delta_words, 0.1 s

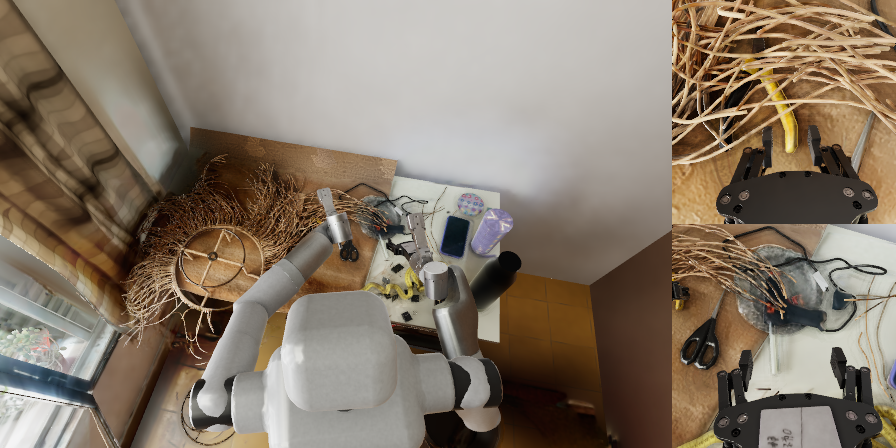R 199 1074 566, -18 60 78, 97 1 23, 70. L -31 1191 669, -15 86 48, 95 0 30, 32. Camera 1224, 0 86 50, 100 0 0

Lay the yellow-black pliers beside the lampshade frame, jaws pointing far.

L right 1 down 8 near 2 tipaway 0
